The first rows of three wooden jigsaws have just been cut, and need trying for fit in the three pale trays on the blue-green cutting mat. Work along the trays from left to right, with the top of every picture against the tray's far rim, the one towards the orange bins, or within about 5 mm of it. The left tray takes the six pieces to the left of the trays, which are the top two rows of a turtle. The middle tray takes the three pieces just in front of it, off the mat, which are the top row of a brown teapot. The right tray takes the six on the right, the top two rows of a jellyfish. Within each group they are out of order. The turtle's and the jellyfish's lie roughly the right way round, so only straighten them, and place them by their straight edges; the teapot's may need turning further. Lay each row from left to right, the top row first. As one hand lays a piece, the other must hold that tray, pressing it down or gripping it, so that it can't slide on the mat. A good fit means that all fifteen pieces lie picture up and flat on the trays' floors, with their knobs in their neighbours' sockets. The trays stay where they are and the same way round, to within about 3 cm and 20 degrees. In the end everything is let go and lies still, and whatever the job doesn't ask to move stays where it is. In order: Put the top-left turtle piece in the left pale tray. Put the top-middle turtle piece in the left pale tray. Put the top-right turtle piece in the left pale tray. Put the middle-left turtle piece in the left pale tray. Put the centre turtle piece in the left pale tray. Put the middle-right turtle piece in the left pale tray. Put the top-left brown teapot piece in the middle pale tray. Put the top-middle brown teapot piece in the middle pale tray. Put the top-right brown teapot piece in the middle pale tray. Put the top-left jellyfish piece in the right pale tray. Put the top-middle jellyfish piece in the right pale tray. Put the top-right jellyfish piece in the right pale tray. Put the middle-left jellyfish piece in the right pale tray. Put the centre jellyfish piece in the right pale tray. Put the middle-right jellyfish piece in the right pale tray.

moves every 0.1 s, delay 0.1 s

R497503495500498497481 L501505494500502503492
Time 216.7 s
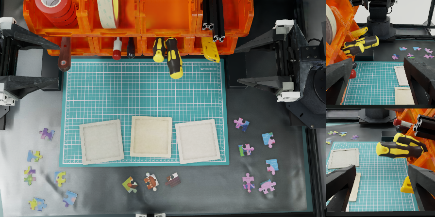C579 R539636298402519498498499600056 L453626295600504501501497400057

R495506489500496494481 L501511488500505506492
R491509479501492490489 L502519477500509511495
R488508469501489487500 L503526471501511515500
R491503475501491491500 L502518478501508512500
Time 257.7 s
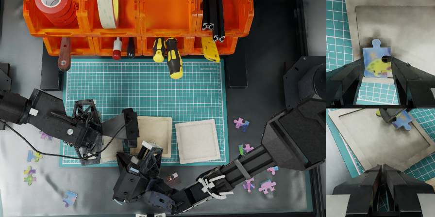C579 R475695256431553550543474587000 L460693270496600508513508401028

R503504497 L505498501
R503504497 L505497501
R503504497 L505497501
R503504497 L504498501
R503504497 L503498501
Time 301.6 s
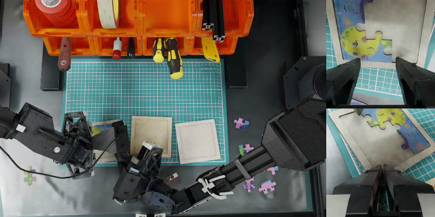C579 R475695256431553550543474587000 L454690263497600509514509401040

R503505497 L465496479497504500500
R503504497 L463499479498503501500
R503504497 L463502480498503500500
R503505497 L462503480498503500500
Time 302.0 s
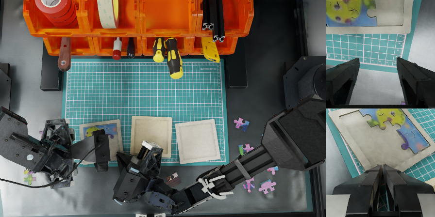C579 R475695256431553550543474587000 L443688256497600506511506401041

R503505497 L463505481498503500500
R503505497 L462506480498502500500
R503504497 L463508481498502500500
R503504497 L465508483498502501500
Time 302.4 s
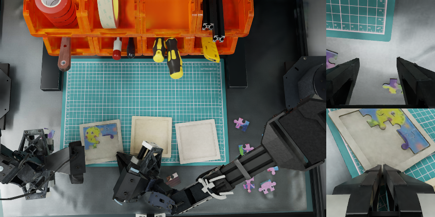C579 R475695256431553550543474587000 L430689249499600503508503400041

R503505497 L475507489
R503505497 L480508492500502501500
R503505497 L482509493
R503504497 L481509492500502501500
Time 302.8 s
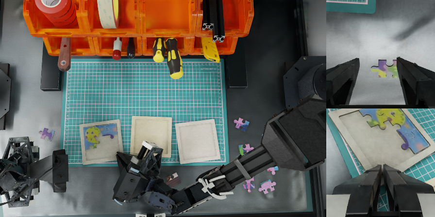C579 R475695256431553550543474587000 L423691246499600502507502400041

R503505497 L483508493
R503505497 L486508496
R503505497 L488507497
R503505497 L489507497500501500500
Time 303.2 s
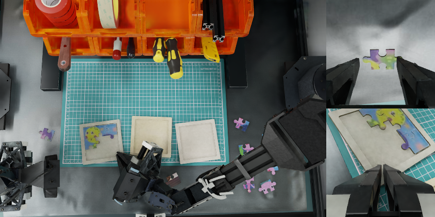C579 R475695256431553550543474587000 L419692244499600501506501400041

R503504497 L489507497
R503504497 L489507497
R503505497 L491506498
R503505497 L493505500
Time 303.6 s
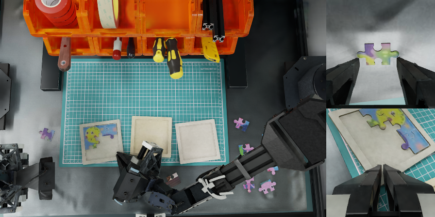C579 R475695256431553550543474587000 L417693242499600500505500400041

R503505497 L495505501
R503504497 L496505502
R503504497 L496504502
R503505497 L496504502
R503505497 L497504501
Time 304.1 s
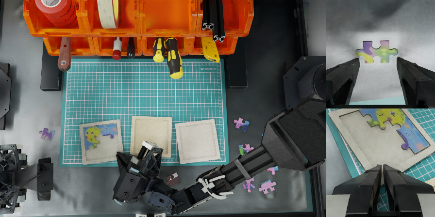C579 R475695256431553550543474587000 L416693242499600500505500400041

R503504497 L498503501
R503504497 L499502501
R503505497
R503505497
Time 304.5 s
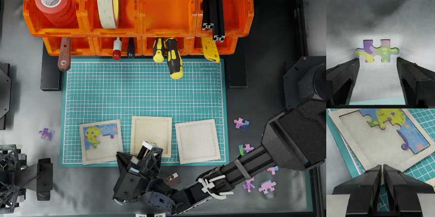C579 R475695256431553550543474587000 L416694242499600501505501400041

R503504497
R503504497
R503504497
R503505497 L500503500
R503505497 L500505500
R503505497 L499506501
R503504497 L499505501
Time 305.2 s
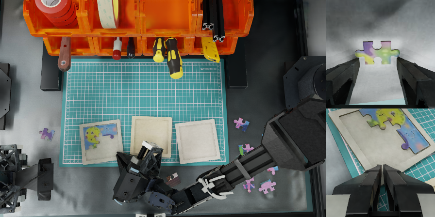C579 R475695256431553550543474587000 L416695242499600501505501400041

R503504497 L499504501
R503504497 L499503501
R503505497 L499503501
R503505497 L499503501
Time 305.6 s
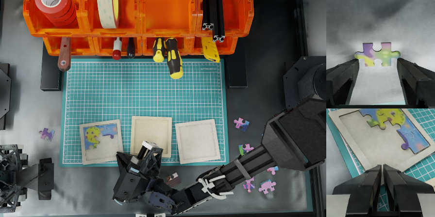C579 R475695256431553550543474587000 L416696242499600501505501400041

R503505497 L499503501
R503505497 L499503501
R503505497 L499502501500499501484
R503504497 L499502501500499501484
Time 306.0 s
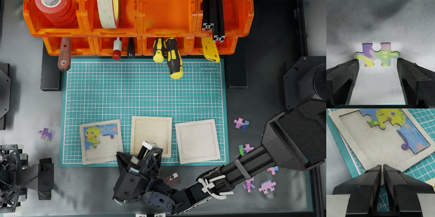C579 R475695256431553550543474587000 L416696242499600500505500400035

R503504497 L499502503501499501490
R503505497 L498502503
R503504497 L499502502
R503504497 L499502502
R503505497 L499498502
R503505497 L499495502
R503505497 L503490505
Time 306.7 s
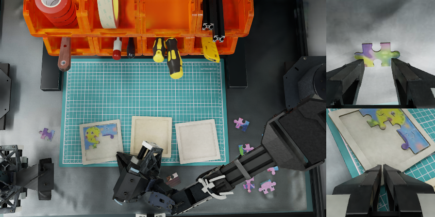C579 R475695256431553550543474587000 L416696242498600501505501400028

R503504497 L510485505
R503504497 L524482507499498499500
R503505497 L536482510499497499500
R503504497 L537485510499497498500
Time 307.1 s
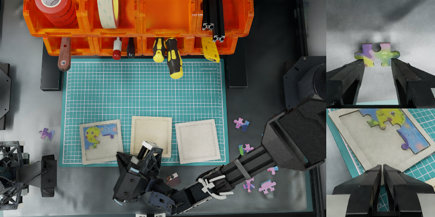C579 R475695256431553550543474587000 L420692246497600503506503400028

R503505497 L539488511499497498500
R503505497 L540491512
R503505497 L541492514500498499500
R503504497 L543493515500497499500
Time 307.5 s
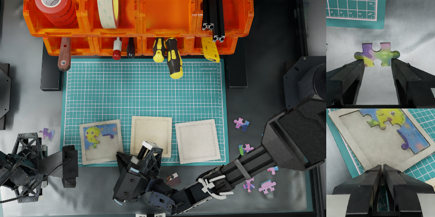C579 R475695256431553550543474587000 L432690250497600503508503400028

R503504497 L544494515500497499500
R503505497 L542495515
R503505497 L541496515500498499500
R503505497 L539497514500498498500
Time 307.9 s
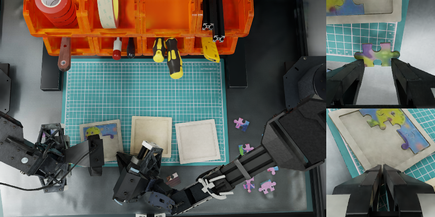C579 R475695256431553550543474587000 L445690256496600504510504401028

R503505497 L535497513
R503505497 L530496511500498498500
R503505497 L521495506
R503505497 L518496505
